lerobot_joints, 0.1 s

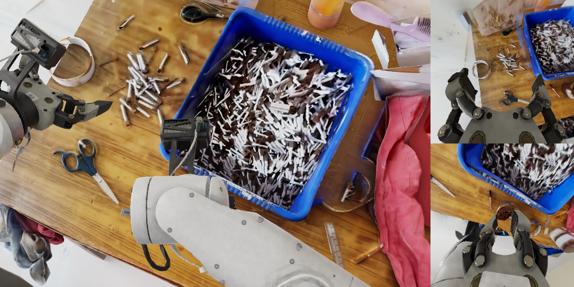R joints -9 -66 1 -106 -29 57 85, 378 -28 118, 27 2 -96, 44 -89 11, 29. L joints 89 -85 -92 -128 79 -8 -64, 456 230 175, 81 -14 -57, -18 -98 -1, 121. Camera 208 -123 1008, 28 13 -95, 43 -90 0
{"right_j1.pos": -8.7, "right_j2.pos": -66.0, "right_j3.pos": 0.8, "right_j4.pos": -106.4, "right_j5.pos": -29.0, "right_j6.pos": 56.9, "right_j7.pos": 84.8, "right_grip.pos": 24, "left_j1.pos": 89.1, "left_j2.pos": -84.7, "left_j3.pos": -92.0, "left_j4.pos": -127.6, "left_j5.pos": 78.7, "left_j6.pos": -7.8, "left_j7.pos": -63.7, "left_grip.pos": 100}

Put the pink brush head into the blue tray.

{"right_j1.pos": -13.5, "right_j2.pos": -70.2, "right_j3.pos": 2.7, "right_j4.pos": -104.0, "right_j5.pos": -34.9, "right_j6.pos": 57.3, "right_j7.pos": 87.8, "right_grip.pos": 19, "left_j1.pos": 89.1, "left_j2.pos": -84.7, "left_j3.pos": -92.0, "left_j4.pos": -127.6, "left_j5.pos": 78.7, "left_j6.pos": -7.8, "left_j7.pos": -63.7, "left_grip.pos": 100}
